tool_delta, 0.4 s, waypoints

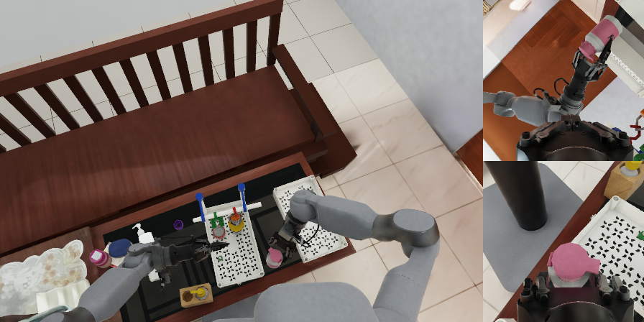R 112 1345 252, -28 87 -41, -83 0 56, 58. L -61 1171 266, 98 1 20, -15 72 68, 0. Camera 1461, -1 90 44, 100 1 0

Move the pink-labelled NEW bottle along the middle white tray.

R596582429499500499459 L501502499499500499500
